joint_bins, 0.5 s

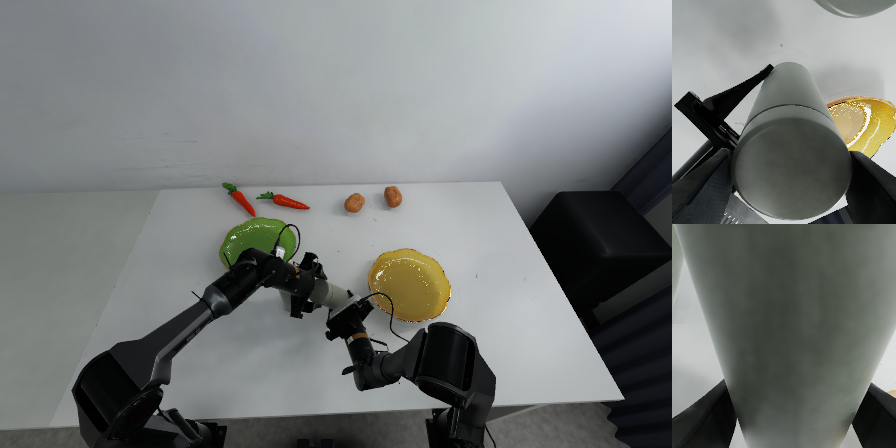R joints 65 107 -29 56 -63 -46, 297 -53 75, 92 22 -33, 37 -78 51, 61. L joints -38 91 -77 -17 54 -103, 274 6 189, 21 -46 -87, 91 -24 34, 60. Camera -69 -17 854, 64 -3 -77, -5 -100 0

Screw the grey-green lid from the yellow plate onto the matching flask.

128 128 128 128 128 128 53 128 129 128 128 128 128 49
